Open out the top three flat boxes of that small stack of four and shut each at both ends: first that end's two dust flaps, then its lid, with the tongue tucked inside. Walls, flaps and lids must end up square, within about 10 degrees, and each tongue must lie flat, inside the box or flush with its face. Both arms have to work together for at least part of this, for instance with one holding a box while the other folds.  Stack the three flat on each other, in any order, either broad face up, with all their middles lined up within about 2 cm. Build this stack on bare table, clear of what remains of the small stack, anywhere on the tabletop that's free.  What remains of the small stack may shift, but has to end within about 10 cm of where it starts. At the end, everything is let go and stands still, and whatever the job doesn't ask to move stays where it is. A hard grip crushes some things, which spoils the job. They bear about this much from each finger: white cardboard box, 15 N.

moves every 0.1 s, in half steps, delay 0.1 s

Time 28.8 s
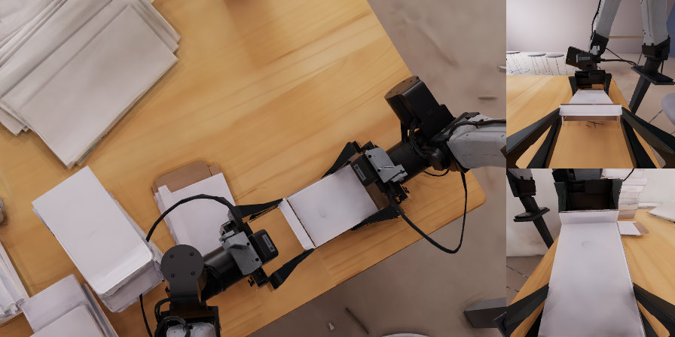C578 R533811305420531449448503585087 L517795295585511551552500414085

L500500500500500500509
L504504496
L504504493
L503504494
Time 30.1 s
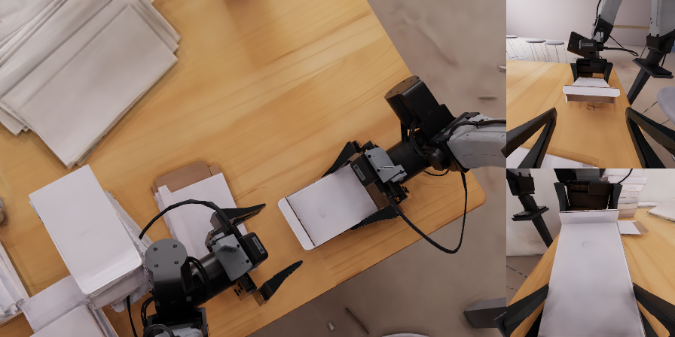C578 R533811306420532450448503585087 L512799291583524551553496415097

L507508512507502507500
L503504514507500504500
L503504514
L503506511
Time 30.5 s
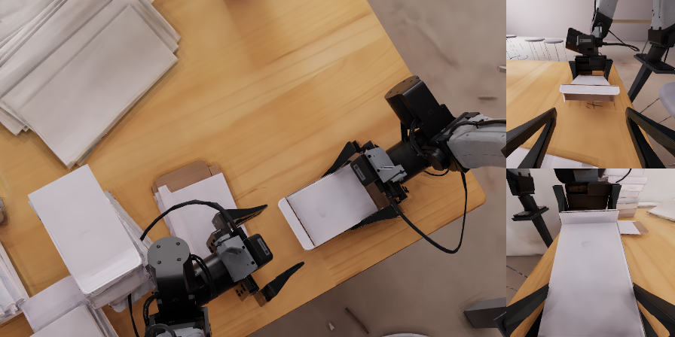C578 R533811306420532450448503585087 L513799292582525551553499415097

L505506510
L505506510
L505506510
L503508508
L500508506
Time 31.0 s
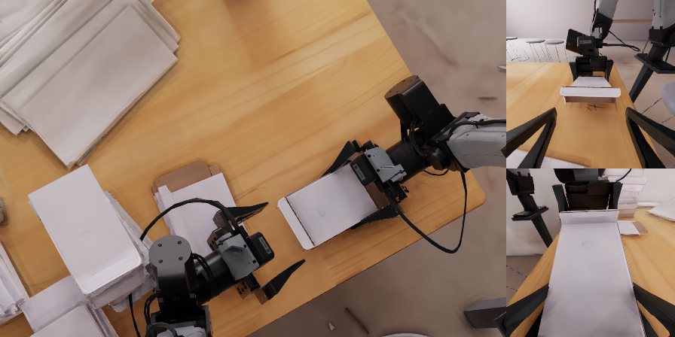C578 R533811306420532450448503585087 L513799293582524551553500415097

L501508501
hold
hold
hold
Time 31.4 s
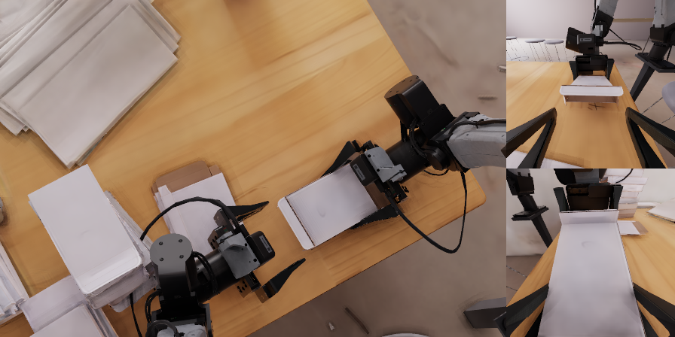C578 R533811306420532450448503585087 L513800293582525551553501415097

hold
L507504504500504503500
L514510508500506506500
L517508508
L514506508500500500500
L506504503499498499495
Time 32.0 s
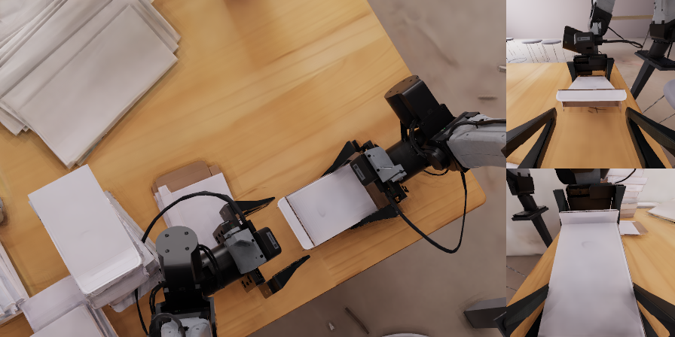C578 R533811306420532450448503585087 L516801295583526549550504414097

L500504497496498499495
L498502496494498497495
L498502496494498497495
L498502496494498497495
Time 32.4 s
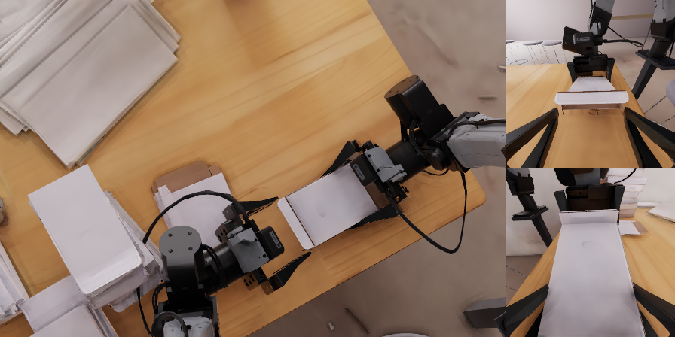C578 R533811306420532450448502585087 L516801295583525550551504414090

L498502496494498497495
L498502496494500497495
L498502496496500499495
L498502496496500499495
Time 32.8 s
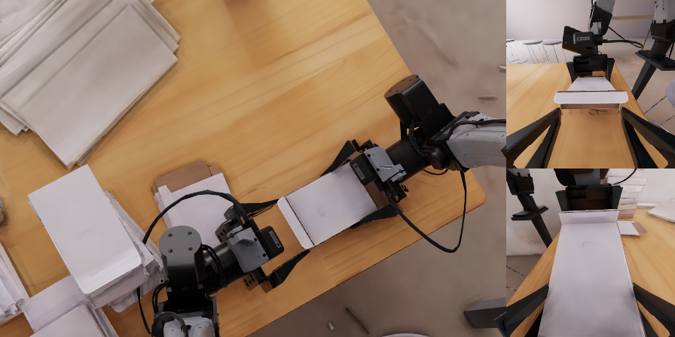C578 R533811306420532450448502585087 L516801295583525550551503414083

L498500496497500500495
L498500496499500499495
L499498499500500500495
L500498497500500500495
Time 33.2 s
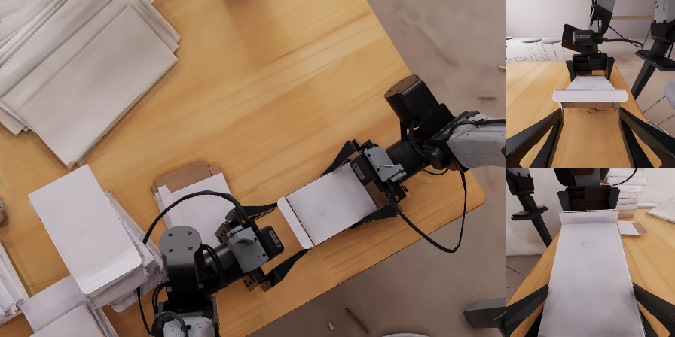C578 R533811306420532450448502585087 L516801295583526549551501414076

L500498497500500500495
L500498497500500500495
hold
hold
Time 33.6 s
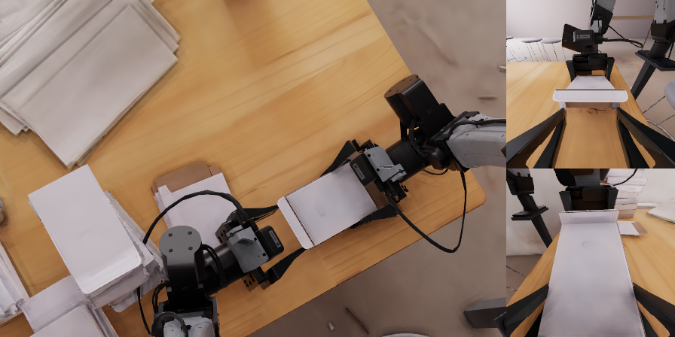C578 R533811306420532450448502585087 L516801295583526550551502414069

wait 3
L504500501500500500495
L506500505500500500495
L507502507500500500495
L509502508
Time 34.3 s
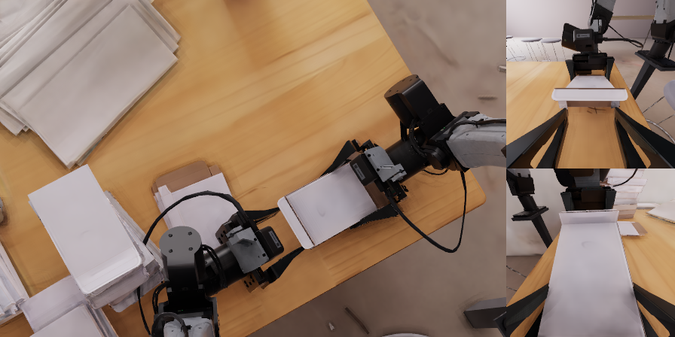C578 R533811306419532450448502585087 L516802294583526549551501414064

L510504510
L512506511
L510504512
L509506511
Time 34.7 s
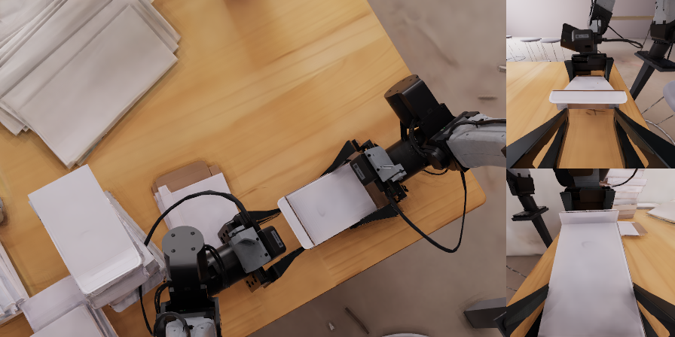C578 R533811306419532450448502585087 L517801294583526549551501414062

L506506511
L506506511
L505506510
L505506510
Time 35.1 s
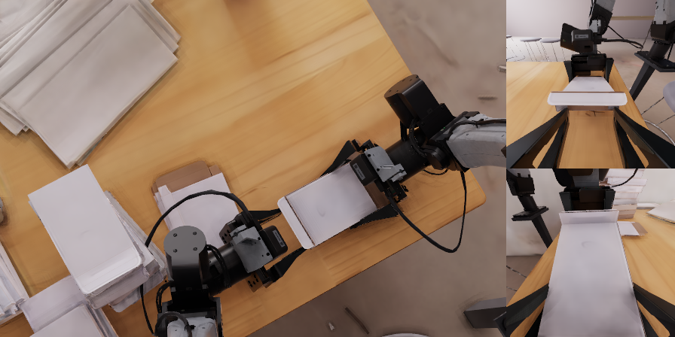C578 R533811306419532450448502585087 L518801295583526549551501414062

L505506510
L503506508
L503504508
L502504504
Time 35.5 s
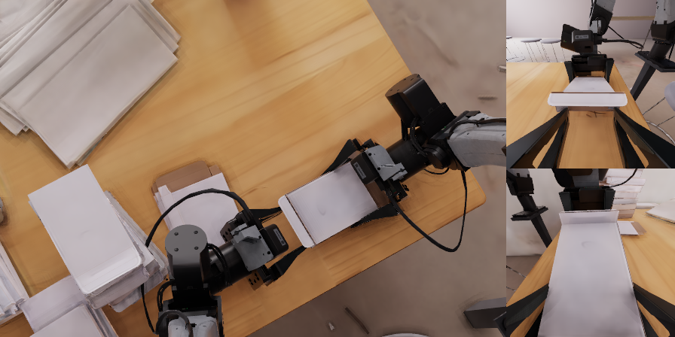C578 R533811306419532450448502586087 L518802295583526549551501414062

L502504504
L500504503
hold
hold
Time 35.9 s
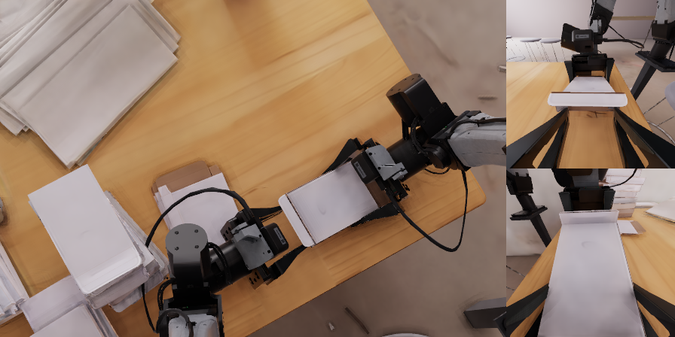C578 R534811307419532451449502586087 L518802296583526549551501414062

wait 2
L490490490503500500500
L477480481506502500500
L467478480
L461474480506500500500
L467472480506500500500
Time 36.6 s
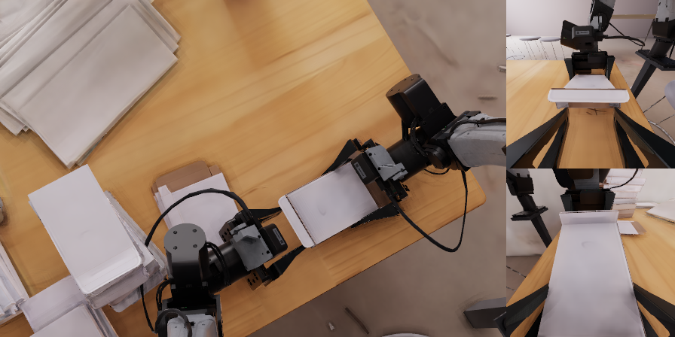C578 R533811306419532450448502585087 L517803295583527549551500414062

L478472477504502498500
R502502504 L488476475
L489478476503504497500
L488478478503504497500
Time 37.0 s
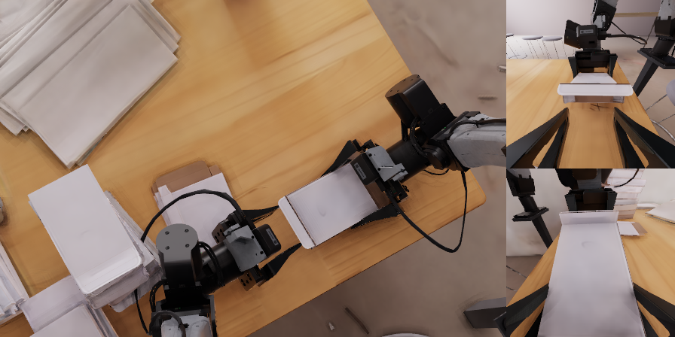C578 R533811306419531450448502585087 L515803295582528550552501415062

L488476478504504496500
L488474481504504496500
L488474481504504496500
L491478483504502496500
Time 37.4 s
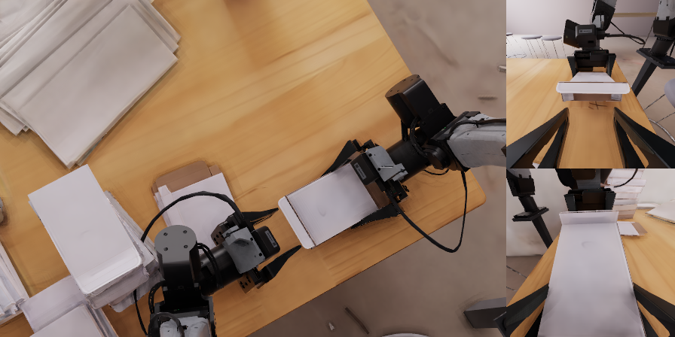C578 R533811306419531450448502585087 L514801294582527550552501414062

L495488487
L500496492
hold
hold
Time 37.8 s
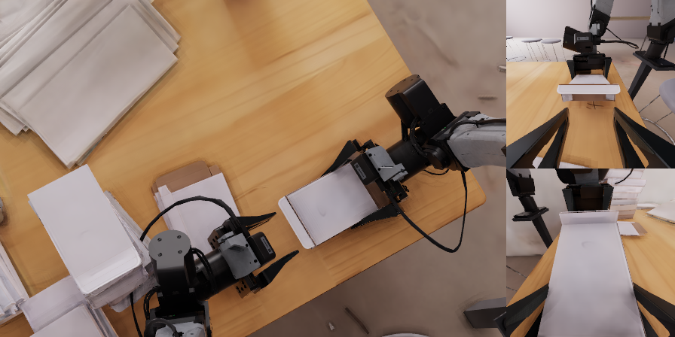C578 R533811306419531450448502585087 L513800292583526549550501414062

hold
hold
hold
hold
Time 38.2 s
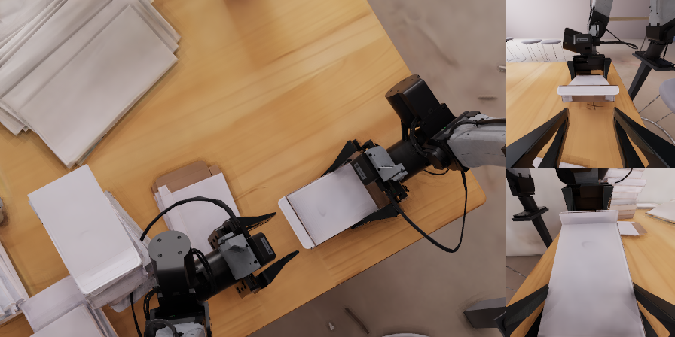C578 R533811306419531450448502585087 L513800292583525549550501414062

hold
hold
L489480512496496516495
L480458522495494531495
L493430534507498537495
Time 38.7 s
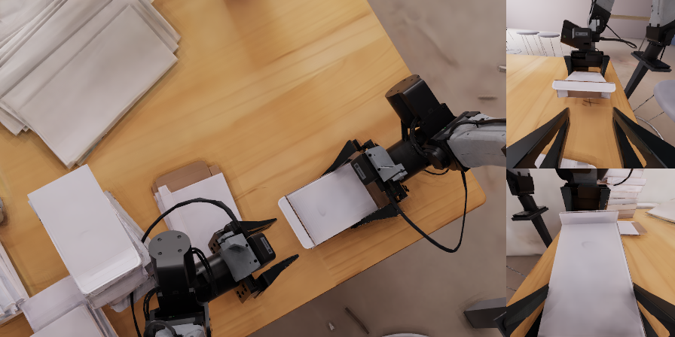C578 R533811306419532450448502585087 L513800289582534545551490415058

L510416545521504536495
L524436536514504532495
L534454531507504531495
L535486536497500530495
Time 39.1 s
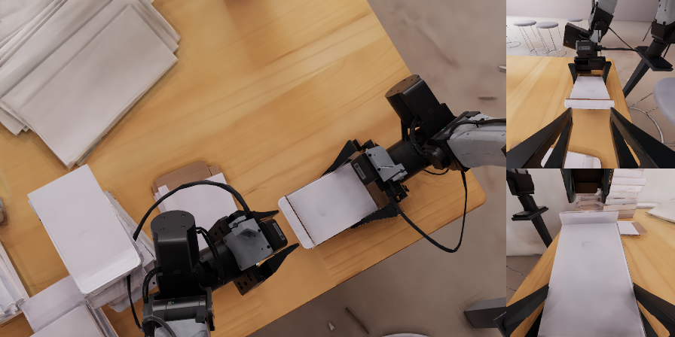C578 R533811306419532450448502585087 L514790293578544545551499414052

L537508543491496527495
L541522544491496524495
L544534544489496520495
L535544538492496514495
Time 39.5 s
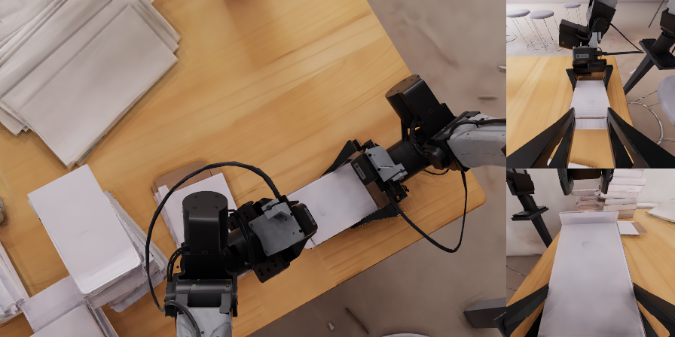C578 R533811306419532450448502585087 L521788297572553544550503414044

L527544533495496509495
L502530516500498503495
L483516501504500498495
L480516489504502496500
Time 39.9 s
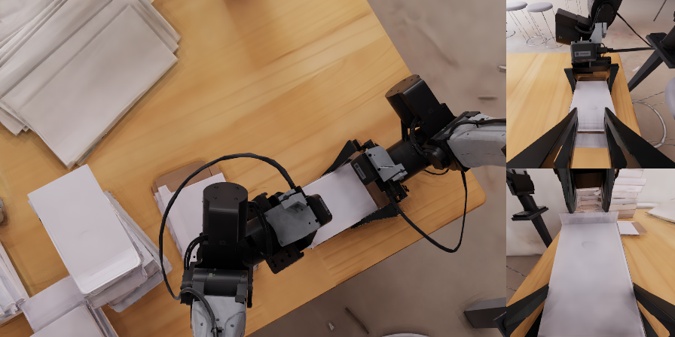C578 R533811306419532450448502585087 L523791300570555545551505414036

L478522482500504494500
L485516484503504494500
L488512486505506494500
L489530482500504489500
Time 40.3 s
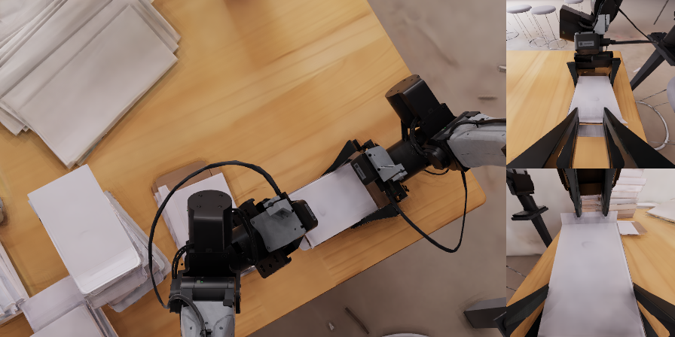C578 R533811306419532450448502585087 L519794298571553546552503415035

L489542482495502485500
L491546480495504482500
L492550479494504480500
L495552479491504483500
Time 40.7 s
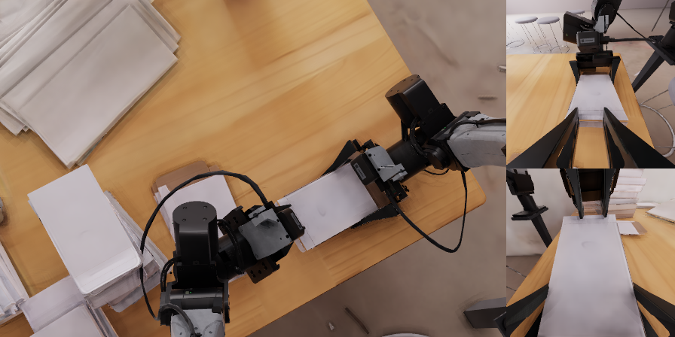C578 R533811306419532450448502585087 L516795297574546549553505415035

L499552480490504488500
L504548484494504483500
L505548489498504479500
L517556488491504486500
